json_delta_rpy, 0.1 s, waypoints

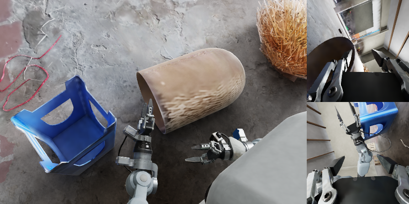R 227 -149 273, 52 84 15, -8 22 -97, 95. L 463 -141 323, 72 -67 16, -34 -15 93, 61. Camera 107 105 1201, 35 -27 -90, -61 -79 0

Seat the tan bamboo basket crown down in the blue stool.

{"right": {"position": {"x": -3.2, "y": -3.0, "z": -1.0}, "rotation": {"roll": -0.1, "pitch": 0.4, "yaw": -0.1}}, "left": {"position": {"x": -2.7, "y": -5.5, "z": -22.7}, "rotation": {"roll": -5.8, "pitch": 2.4, "yaw": -4.3}, "grip": 0.59}}
